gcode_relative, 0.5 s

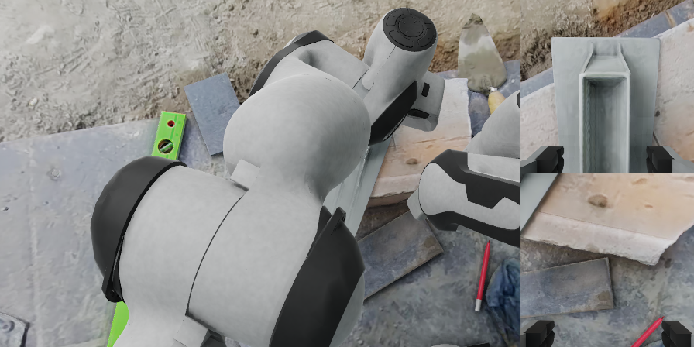R 282 -257 135, -16 11 -98, 16 -98 -14, 78. L 457 -154 132, 0 0 -100, -44 -90 0, 58. Camera 105 96 1059, 29 -5 -96, -17 -99 0

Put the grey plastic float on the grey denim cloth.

T2 G91 G1 X0.2 Y0.6 Z-10.9 A0.0 B0.0 C0.0 S50.8
